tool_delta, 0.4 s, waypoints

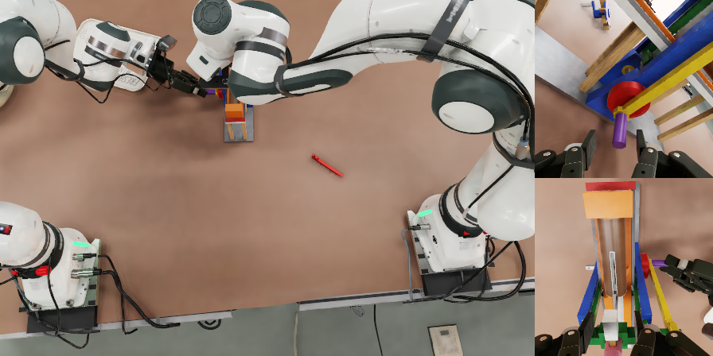R -100 867 626, 0 93 37, -100 1 -2, 47. L -205 1043 651, 88 35 -33, 1 -70 -71, 46. Camera 1088, -1 94 33, 100 1 0

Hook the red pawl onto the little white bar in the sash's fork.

R501496437500504511499 L501514430496505505501
